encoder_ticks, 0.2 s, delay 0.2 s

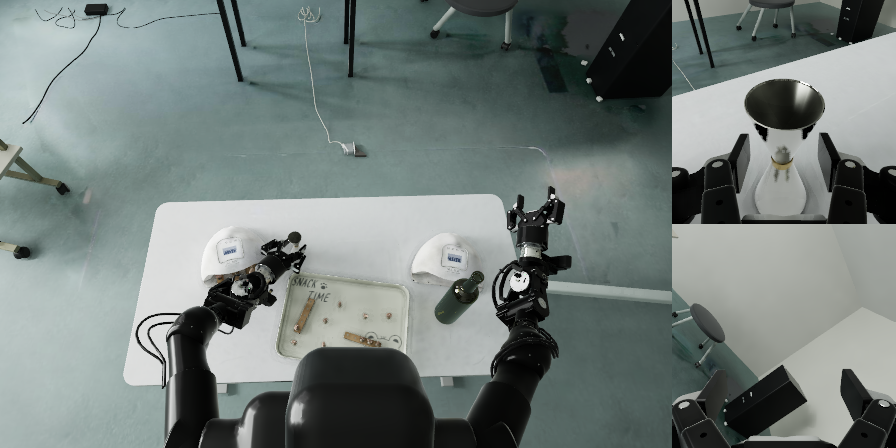R joints 49 -25 43 15 12 26 22, 620 -526 294, 97 -22 14, -24 -51 82, 87. L joints -60 10 26 -40 -111 -26 9, 560 134 69, 78 -47 -40, -50 -86 3, 53. Camera 13 0 1235, 47 1 -88, 2 -100 0
2607,1758,2543,2221,2179,2348,2295,87,1366,2160,2339,1592,781,1750,2150,53

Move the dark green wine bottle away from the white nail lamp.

2459,1608,2587,2559,2256,2229,2266,87,1336,2247,2366,1426,812,1702,2079,54
